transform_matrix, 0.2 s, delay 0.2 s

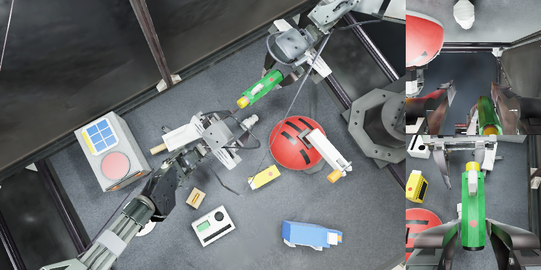R 245 -192 186, -7 61 -79, 99 12 0, 31. L 209 -103 122, 14 -94 -32, 99 14 2, 46. Camera 131 52 753, 15 -8 -99, -51 -86 0
right matrix: -0.100 0.992 -0.072 0.245 0.785 0.123 0.607 -0.192 0.611 0.005 -0.792 0.186; gripper: 0.031
left matrix: -0.024 0.990 0.136 0.209 0.319 0.137 -0.938 -0.103 -0.948 0.021 -0.319 0.122; gripper: 0.046

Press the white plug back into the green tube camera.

right matrix: -0.100 0.993 -0.070 0.245 0.785 0.122 0.607 -0.192 0.611 0.006 -0.792 0.186; gripper: 0.000
left matrix: -0.047 0.991 0.127 0.202 0.409 0.135 -0.902 -0.116 -0.911 0.010 -0.412 0.071
